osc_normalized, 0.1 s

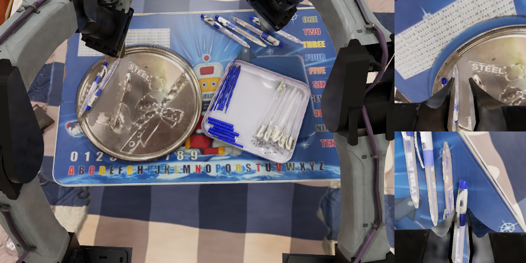R 539 -122 20, 24 38 -89, 84 -55 -1, 11. L 444 206 59, 37 -18 -91, -40 -92 2, 18. Camera 53 8 733, 30 3 -95, 4 -100 -2

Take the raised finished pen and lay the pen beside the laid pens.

[-0.013, -0.001, 0.001, 0.015, 0.003, 0.020, 0.84, 0.000, 0.000, 0.000, 0.002, 0.003, -0.005, 0.60]
